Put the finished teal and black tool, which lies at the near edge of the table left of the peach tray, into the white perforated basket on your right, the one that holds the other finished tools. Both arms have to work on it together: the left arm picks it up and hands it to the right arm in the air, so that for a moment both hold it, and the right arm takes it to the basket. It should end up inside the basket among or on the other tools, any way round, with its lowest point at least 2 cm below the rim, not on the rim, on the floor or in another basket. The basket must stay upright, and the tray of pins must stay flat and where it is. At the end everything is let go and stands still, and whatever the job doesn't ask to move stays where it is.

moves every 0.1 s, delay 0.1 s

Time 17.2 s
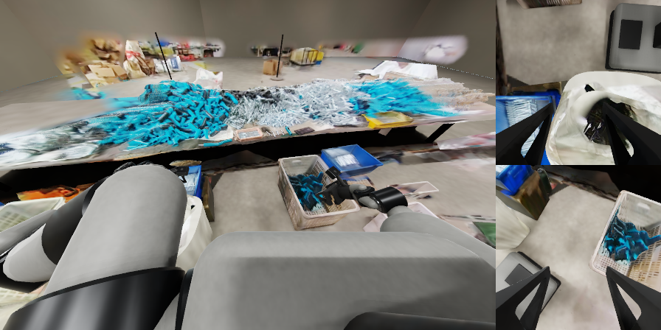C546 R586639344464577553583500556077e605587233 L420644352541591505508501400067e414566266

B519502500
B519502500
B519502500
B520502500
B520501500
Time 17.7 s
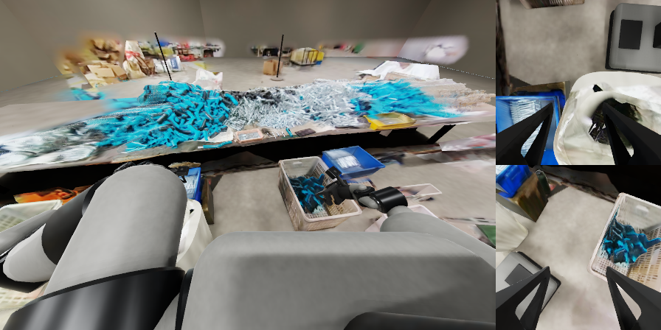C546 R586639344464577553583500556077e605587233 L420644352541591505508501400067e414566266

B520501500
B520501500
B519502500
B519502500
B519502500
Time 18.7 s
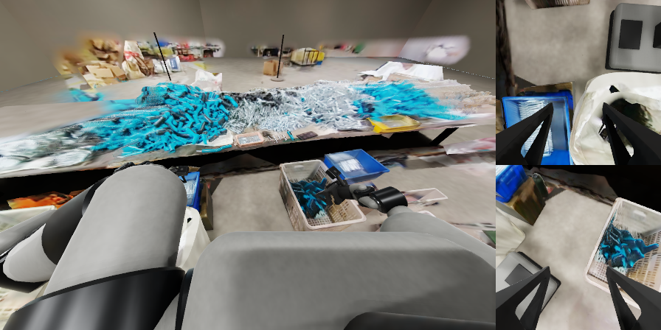C546 R586639344464577553583500556077e605587233 L420644352541591505508501400067e414566266

B519501500
B519501500
B519502500
B519502500
B519502500
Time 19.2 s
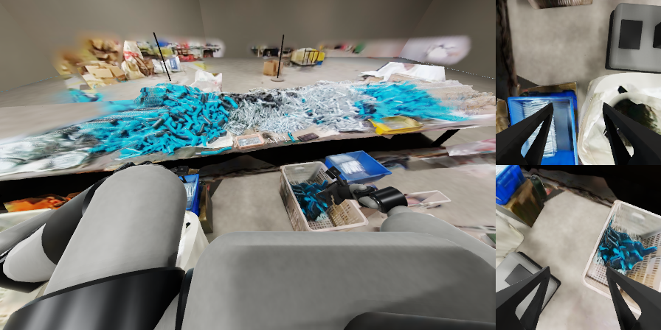C546 R586639344464577553583500556077e605587233 L420644352541591505508501400067e414566266

B520502500
B520502500
B520502500
B520502500
B519501500
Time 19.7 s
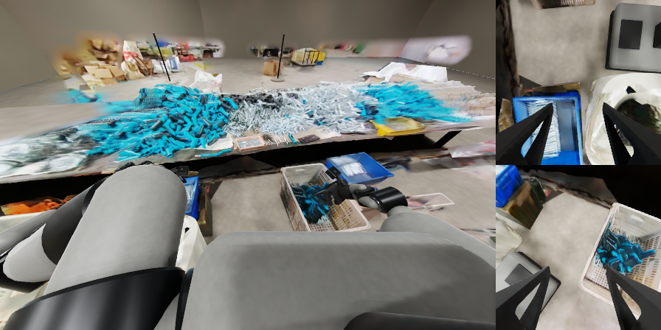C546 R586639344464577553583500556077e605587233 L420644352541591505508501400067e414566266

B519501500
B519501500
B519502500
B519502500
B519502500
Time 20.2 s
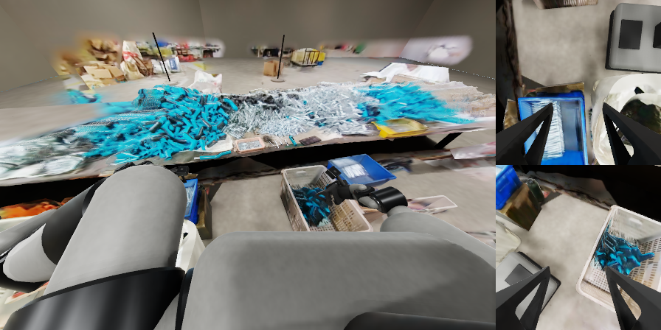C546 R586639344464577553583500556077e605587233 L420644352541591505508501400067e414566266

B520502500
B520502500
B520502500
B520502500
B519502500
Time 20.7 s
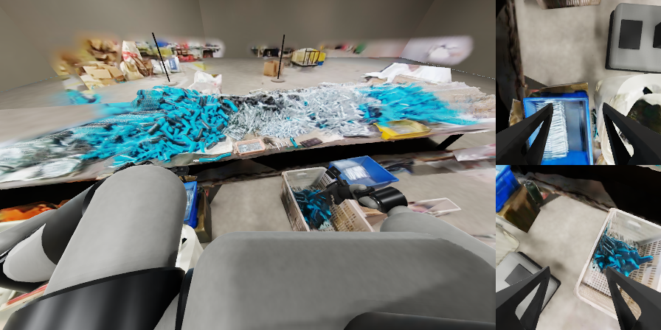C546 R586639344464577553583500556077e605587233 L420644352541591505508501400067e414566266

B519501500
B519501500
B519501500
B520502500
B520502500
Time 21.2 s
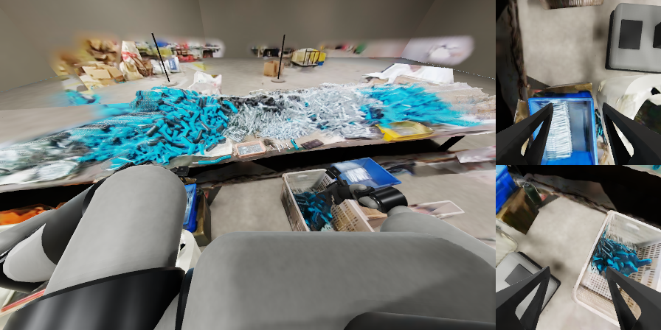C546 R586639344464577553583500556077e605587233 L420644352541591505508501400067e414566266

B520502500
B520502500
B519502500
B519502500
B519502500
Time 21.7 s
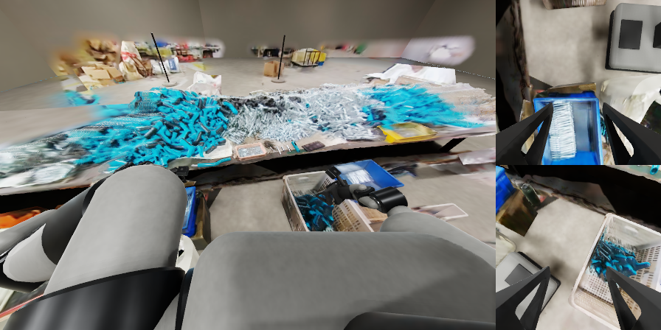C546 R586639344464577553583500556077e605587233 L420644352541591505508501400067e414566266

B519501500
B520501500
B520501500
B520502500
B520502500
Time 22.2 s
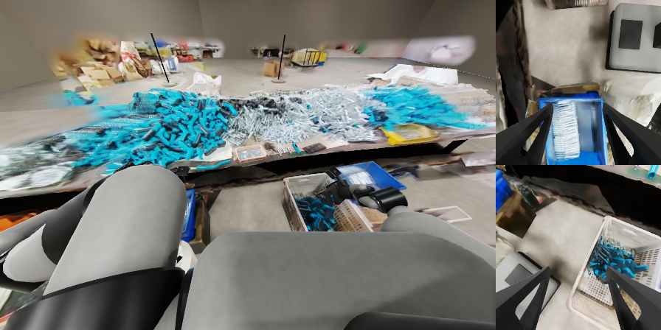C546 R586639344464577553583500556077e605587233 L420644352541591505508501400067e414566266

B519502500
B519502500
B519502500
B519502500
B519502500
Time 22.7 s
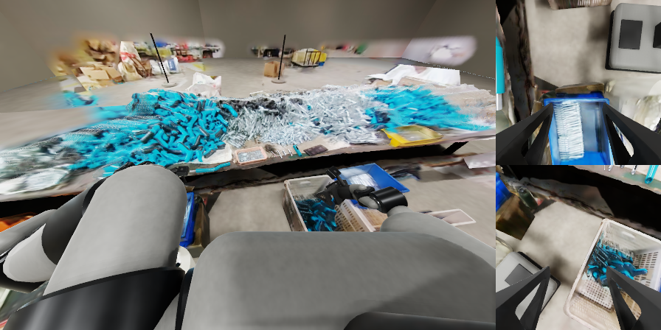C546 R586639344464577553583500556077e605587233 L420644352541591505508501400067e414566266

B520501500
B520501500
B520501500
B520502500
B519502500
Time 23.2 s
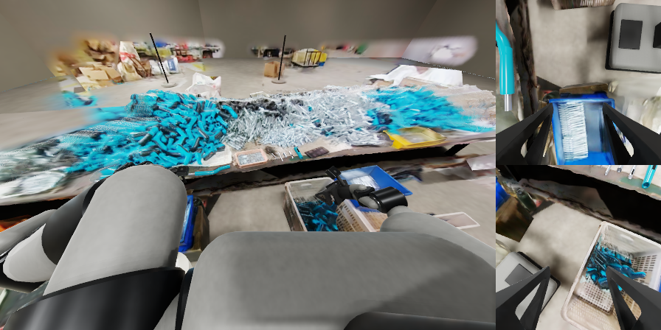C546 R586639344464577553583500556077e605587233 L420644352541591505508501400067e414566266

B519502500
B519502500
B519502500
B520502500
B520502500
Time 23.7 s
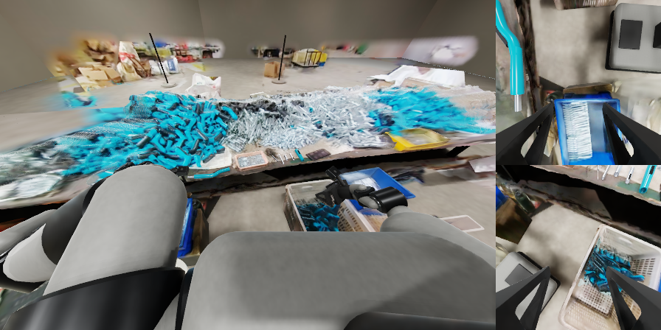C546 R586639344464577553583500556077e605587233 L420644352541591505508501400067e414566266

B520502500
B520501500
B519501500
B519501500
B519502500
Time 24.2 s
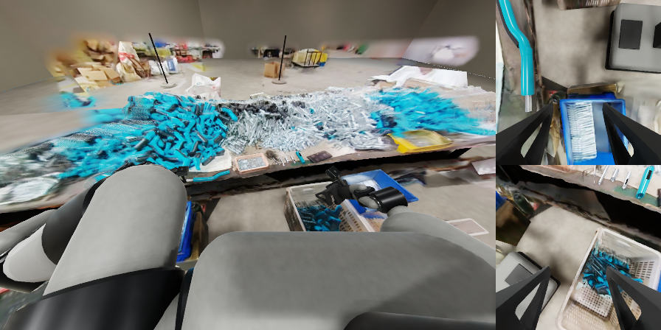C546 R586639344464577553583500556077e605587233 L420644352541591505508501400067e414566266

B519502500
B520502500
B520502500
B520502500
B519502500
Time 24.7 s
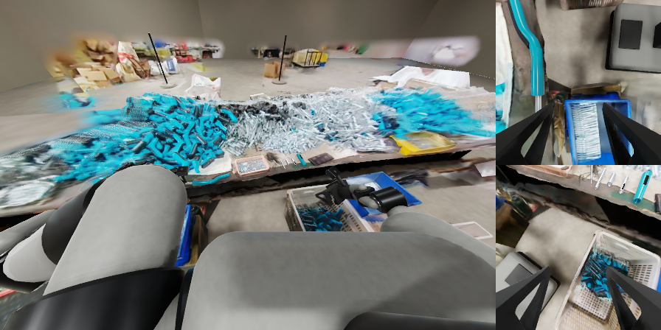C546 R586639344464577553583500556077e605587233 L420644352541591505508501400067e414566266

B519502500
B519501500
B519501500
B520501500
B520502500
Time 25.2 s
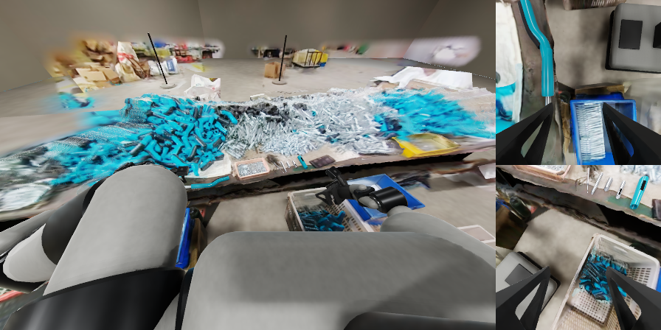C546 R586639344464577553583500556077e605587233 L420644352541591505508501400067e414566266

B520502500
B520502500
B519502500
B519502500
B519502500
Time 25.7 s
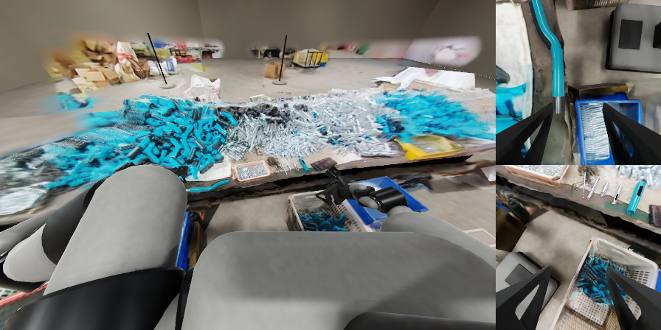C546 R586639344464577553583500556077e605587233 L420644352541591505508501400067e414566266

B519502500
B520501500
B520501500
B520501500
B520502500
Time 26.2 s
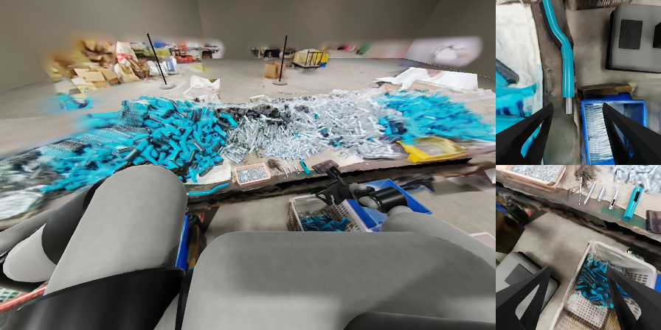C546 R586639344464577553583500556077e605587233 L420644352541591505508501400067e414566266

B519502500
B519502500
B519502500
B519502500
B514501500
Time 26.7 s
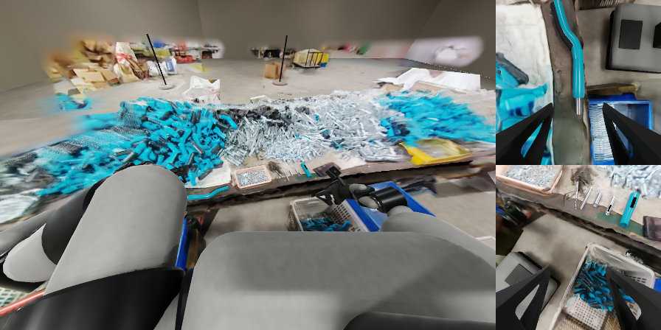C546 R586639344464577553583500556077e605587233 L420644352541591505508501400067e414566266

B510501500
B505501500
hold
hold
hold
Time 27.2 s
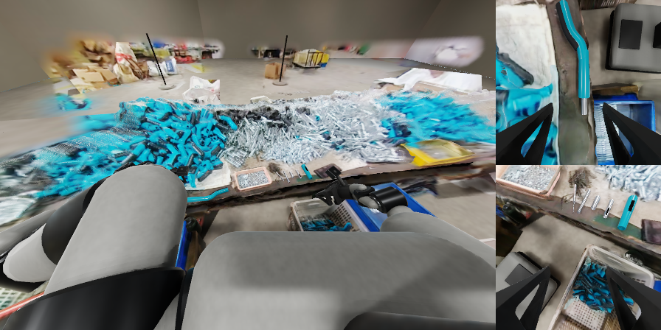C546 R586639344464577553583500556077e605587233 L420644352541591505508501400067e414566266

L510512497
L519523495
L520524494
L517527494499499499500
L510526498
L510526498
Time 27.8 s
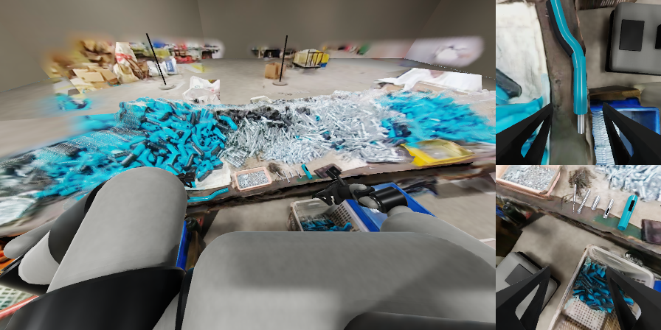C546 R586639344464577553583500556077e605587233 L427653350541591504508501400067e416571266

L508521499
L506515500
L504513500
L503510502
L502508502
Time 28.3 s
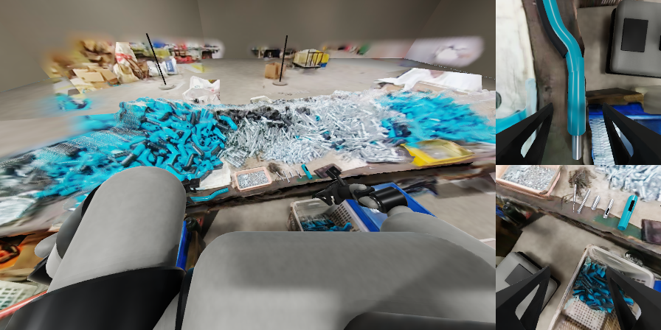C546 R586639344464577553583500556077e605587233 L429663349542591504509500400067e420576268

L503506502
L502506502
L501507502
L502507502
L502504502
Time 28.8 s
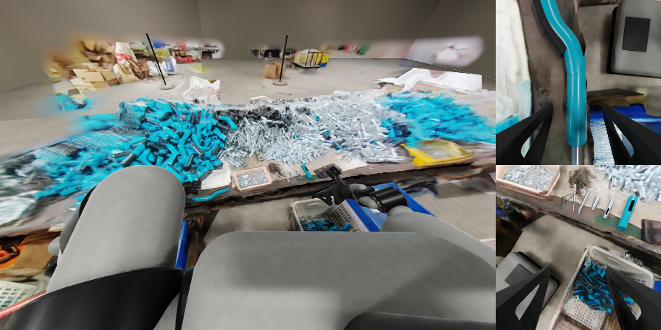C546 R586639344464577553583500556077e605587233 L430666349542591504509500400067e422578269

L501501502
hold
hold
hold
hold
hold
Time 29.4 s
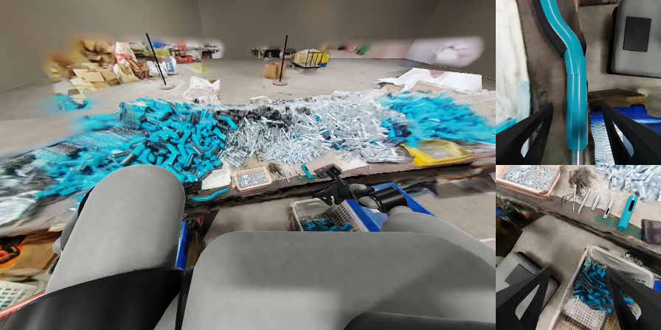C546 R586639344464577553583500556077e605587233 L430667349542591504509501400067e423578269

hold
hold
hold
L500500500500500500460
L500500500500500500460
L500500499500500500460
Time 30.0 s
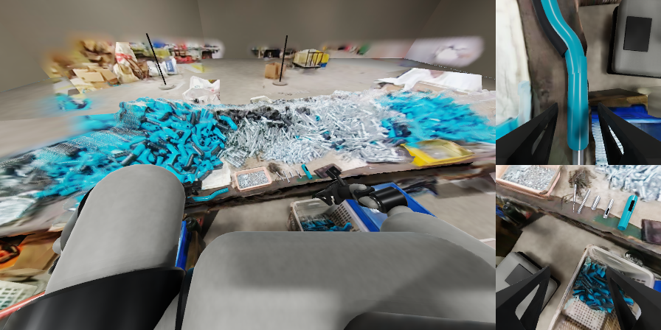C546 R586639344464577553583500556077e605587233 L430667350542591505509501400033e423578269

L500500500500500500468
L500500500500500500474
L500499500500500500474
L500500499500500500474
R492495499501495502500 L501492500
R484491497501490503500 L501484501
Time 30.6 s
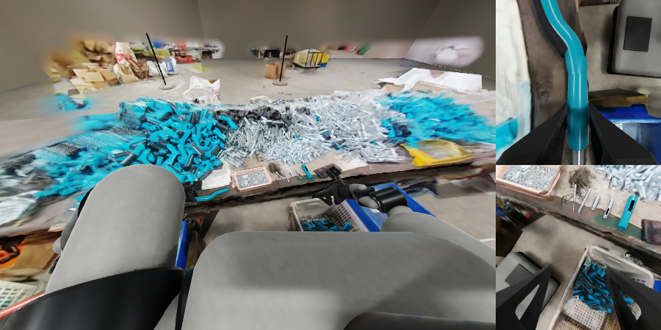C546 R586638344463577552582501557077e605587233 L431667350542591504509501400027e422578269

R476485496502486505500 L506471502500501497490
R470484494502483506500 L508465499500502495490
R479490495502488504500 L506475498500502496490
R482491496501489503500 L511481495500503495490
R479491495501488504500e509490504 L523484489500505492490
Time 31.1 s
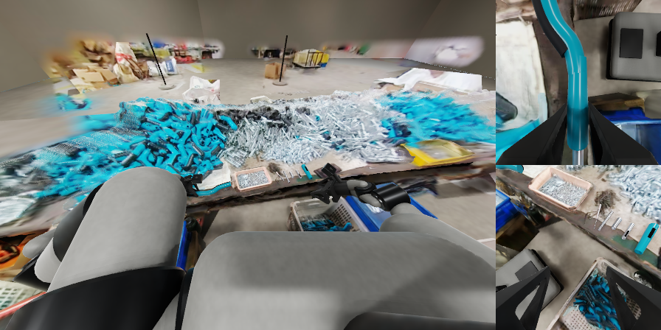C546 R576632343447572545568503573077e608584234 L435655350547588504505502400027e418573266

R477489495502487504500 L528483489500506491490
R478491495502487504500 L528487489501505491490
R474491494501486505500 L530491487501505490490
R476490496501487504500 L531494488501506490490
R478490498502488504500 L531497489501505491490
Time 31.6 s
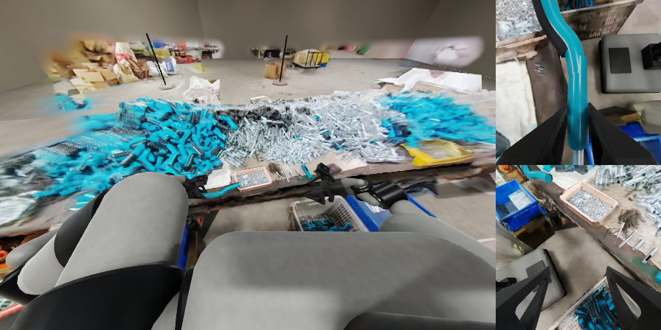C546 R564628340433566534550506587077e611580236 L449650344560580500497502400027e416573262

R476491497502487505500 L535498488501506490490
R478493497502487504500e507491515 L538497489501506489490
R480494499502488503500e507490517 L538500489501506489490
R479494499502487503500 L539499489501506489490
R479495498502487504500 L537499491501506489490
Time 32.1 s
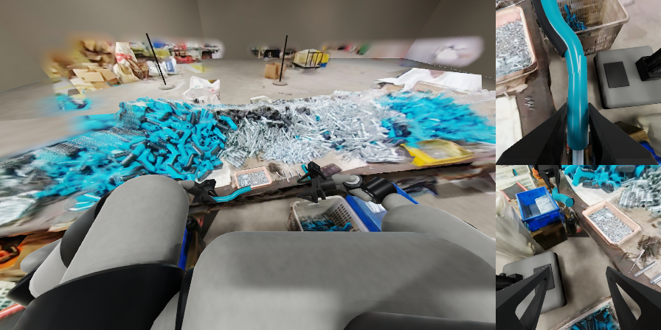C546 R551624338421559519528507596077e613578243 L464650339571570495488505401027e419577261

R480497500503488503500 L536499491500505490490
R478498501503488504500 L538499492500505490490
R477498500503488504500 L535499493501505490490
R474501501503488504500 L532499494501503494490
R468504501503487504500 L529499495
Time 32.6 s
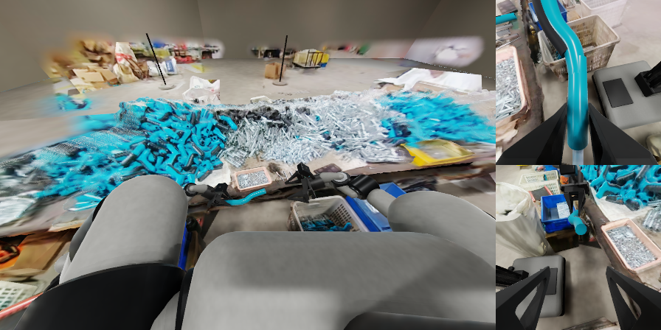C546 R539624335415553502505505600077e612579250 L482651335580558489480509402027e424584261

R475503501502491504500 L520499497
R479503504502497502500 L510498500
R480507503 L502499501
R477509500 L502498501
R482509502 L502499501
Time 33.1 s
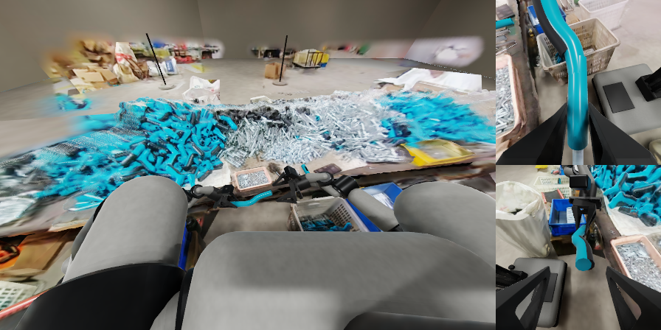C546 R527627334413549493493503600077e606585255 L488651333581558488480509402027e425585261

R490506504 L502498501
R492505505 L502498501
R493506504 L501498501
R492506503
R494505503
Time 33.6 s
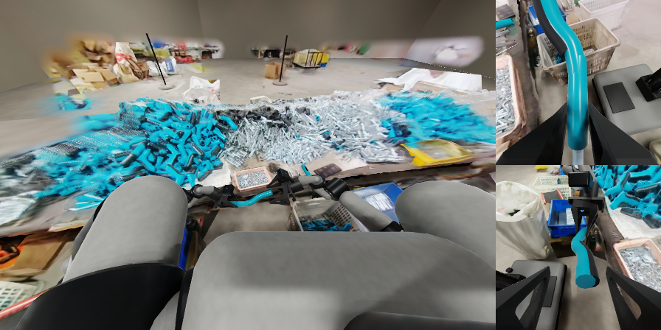C546 R521630334413549493494503600077e603588256 L488651333581558489480509402027e425585261

R494505504
R494505504
R493505503
R496504503
R498503503
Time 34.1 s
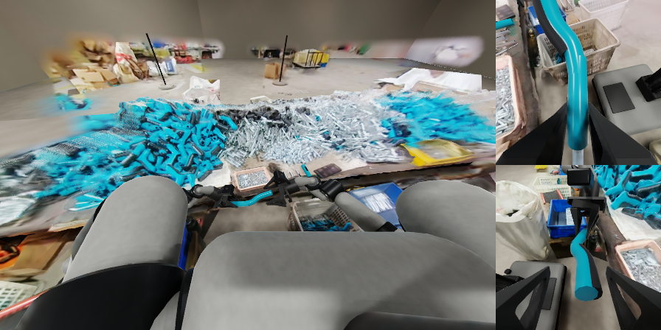C546 R518631334413549493494503600077e601589257 L488651333581558489480509402027e425585261

R501502504
R501502504
R500502504
R501502504
R500501502
hold
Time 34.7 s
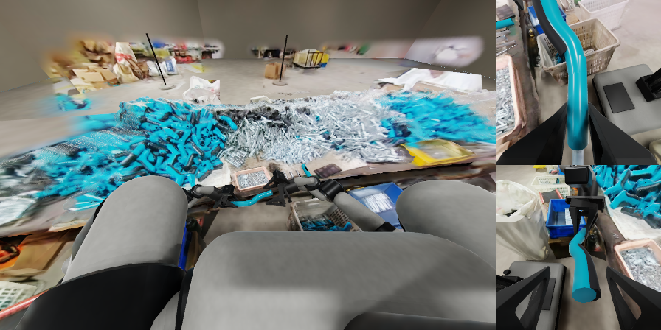C546 R518632334413549494495503600077e601589257 L488651333581558489480509402027e425585261

hold
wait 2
R500499503500500500460
R499499505500500500460
R499498504500500500460
R499499500500499500460
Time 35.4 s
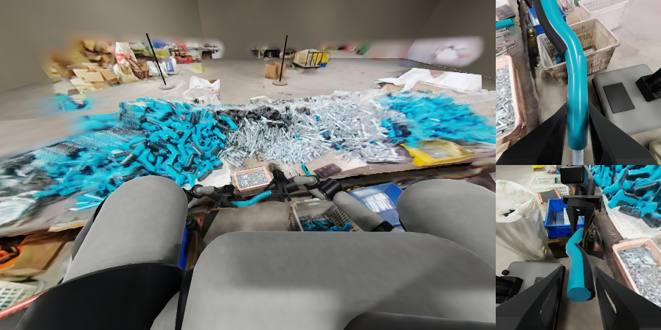C546 R518632336413550495496503600037e600590258 L488651333581558489480509402027e425585261

R500499499500499500472
R500499499500500500472
R500499500500500500472
hold
L500500499499501500540
L500500499499501500540
L499500500500500500536
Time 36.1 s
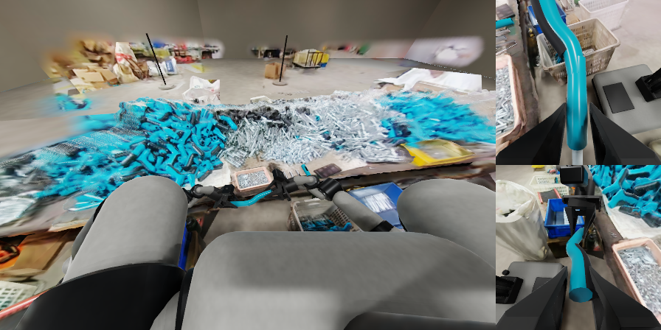C546 R518632336414550495496503600029e600590258 L488651333581558488480508402042e425585261

L499501501500499500516
hold
hold
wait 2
R511500497 L489493502
R523500495 L479486503
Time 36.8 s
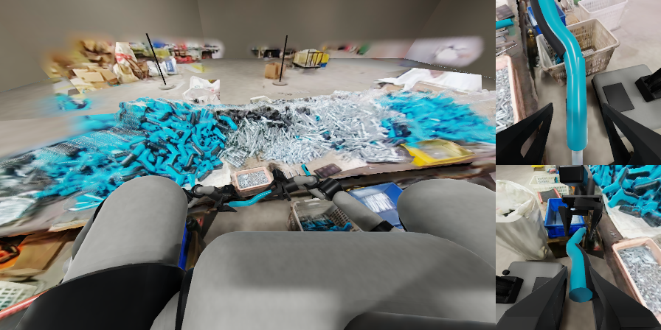C546 R518632336414550495496503600029e601589257 L488650333581557488480508402067e425585261

R532501493500501499490 L468482505500497502500
R532503489498503499490 L465482506499495503500
R526502489498503499490 L470484506498494503500
R529503490497507497490 L469489504496491504500
R532502492496512496490 L468488505496488504500
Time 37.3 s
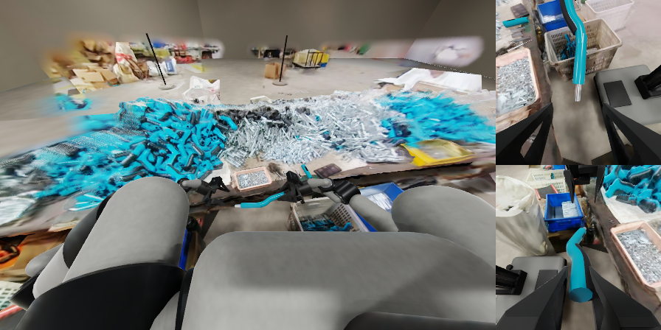C546 R533633334415552499502505600029e607585252 L475642337581558494487507401067e418577259

R529505492496511496490 L470490505497489504500
R529509490495511496490 L474493504497491504500
R531508491494513496490 L478494503496492503500
R529508492495511495490 L480494504497493503500
R527510491495510496490e510484488 L483495504498494503500
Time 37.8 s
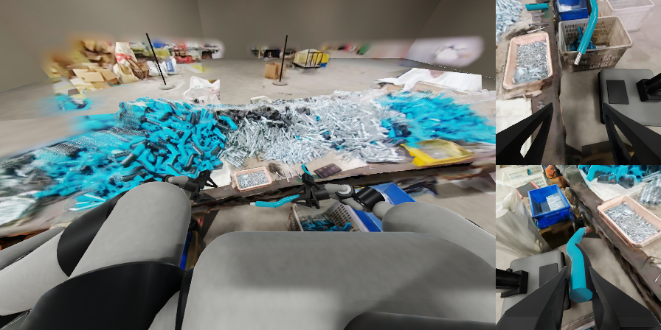C546 R549635332420559513524510597029e613578243 L462636341578562505504502400067e412568257

R529511492495512496490e508486487 L486496502498495502500
R528511494495511495490 L487498502498496501500
R526513493495511496490 L493499501
R527513493495512496490 L497500500
R527513495495512496490 L498501499
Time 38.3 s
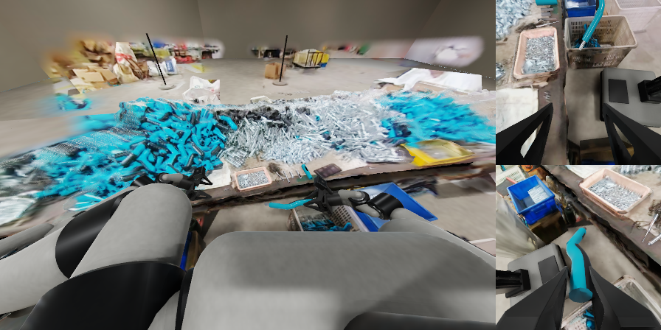C546 R564639330429566524543514589029e616574236 L458634342577564509510501401067e410565257

R527514497495512497490 L498501499
R530516499495513496490 L498501499
R530515501496513496490 L497501500
R527516501496512496490 L498500500
R529518502496514496490
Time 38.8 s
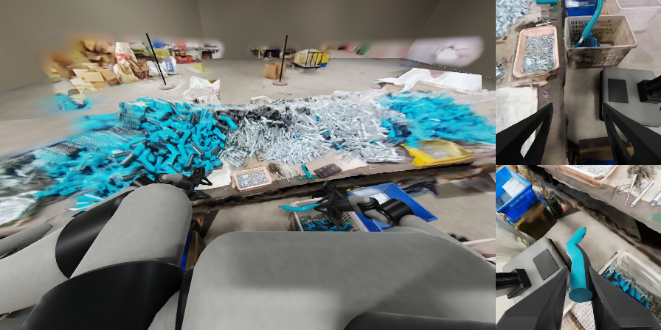C546 R577646329439573531560517578029e614575232 L458635342576564509511501401067e410565256

R527517502496513496490e494509497
R524519503496512497490e493510500
R526520507496513496490
R528517509497512495490
R525518510498512494490
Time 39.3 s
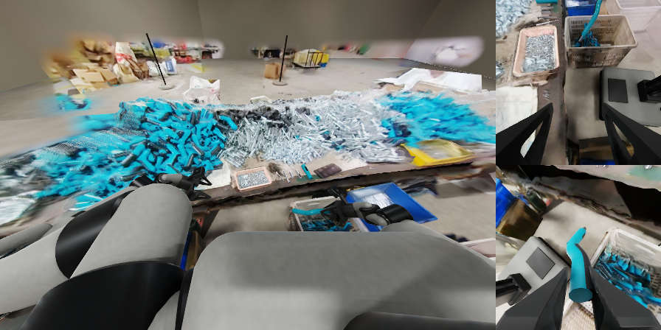C546 R591658329453580536578519560029e612579232 L457635342576564509511500401067e410564256

R525521512497513494490
R522520510497512495490
R522519512497512495490
R522523514497513495490
R521520515498512495490
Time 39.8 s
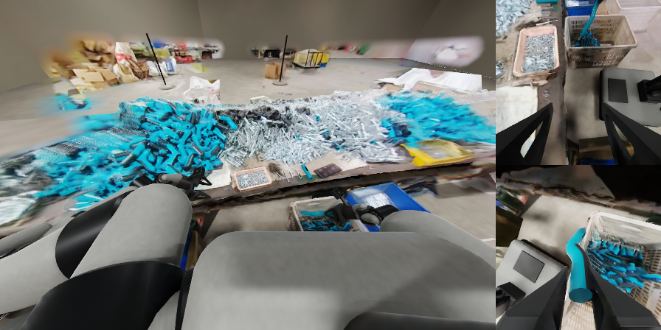C546 R601669332466586539589516543029e609583238 L457635342576564509511500401067e410564256

R517521514498512495490
R517525515497513494490
R514522515497512495490
R512522516497512496490
R512526517497513495490
